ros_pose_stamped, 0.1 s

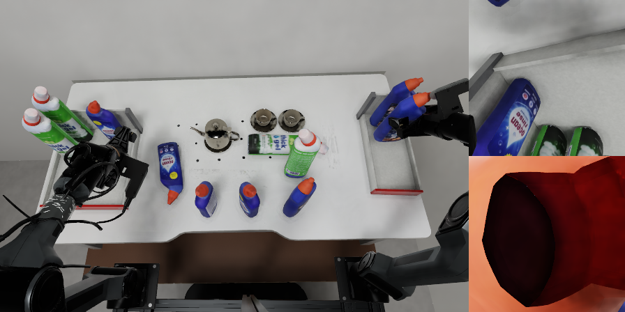R 390 -444 203, 69 20 -69, 33 -94 5, 85. L 312 334 169, 43 21 -88, -84 44 -31, 99. Camera -11 7 862, 41 2 -91, -2 -100 -3
right_pose: {position: {x: 0.3904, y: -0.4445, z: 0.2031}, orientation: {x: -0.905, y: -0.163, z: -0.391, w: 0.041}}
right_gripper: {position: 0.0855}
left_pose: {position: {x: 0.3122, y: 0.3335, z: 0.1688}, orientation: {x: -0.528, y: 0.812, z: -0.032, w: 0.245}}
left_gripper: {position: 0.0989}

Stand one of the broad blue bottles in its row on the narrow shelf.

right_pose: {position: {x: 0.3769, y: -0.4714, z: 0.1737}, orientation: {x: -0.914, y: -0.130, z: -0.381, w: 0.043}}
right_gripper: {position: 0.0450}
left_pose: {position: {x: 0.3091, y: 0.2980, z: 0.1426}, orientation: {x: -0.389, y: 0.886, z: -0.001, w: 0.252}}
left_gripper: {position: 0.0998}
